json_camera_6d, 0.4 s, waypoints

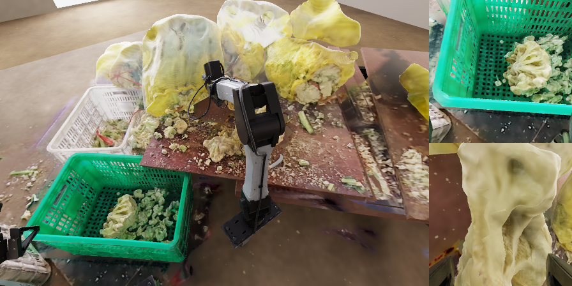R 57 -222 877, 28 -21 94, 74 -58 -35, 69. L -511 224 505, -2 -5 100, 100 -3 2, 97. Camera 1042, 1 -62 -78
{"right": {"position": [0.057, -0.222, 0.877], "rotation": [-0.613, -0.790, 0.007, 0.739, -0.578, -0.346], "gripper": 0.069}, "left": {"position": [-0.511, 0.224, 0.505], "rotation": [-0.031, -0.998, -0.050, 0.999, -0.032, 0.023], "gripper": 0.097}}

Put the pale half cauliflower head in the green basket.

{"right": {"position": [-0.063, -0.153, 0.777], "rotation": [-0.792, -0.589, -0.161, 0.607, -0.787, -0.111], "gripper": 0.029}, "left": {"position": [-0.510, 0.224, 0.505], "rotation": [-0.031, -0.998, -0.050, 0.999, -0.032, 0.023], "gripper": 0.098}}
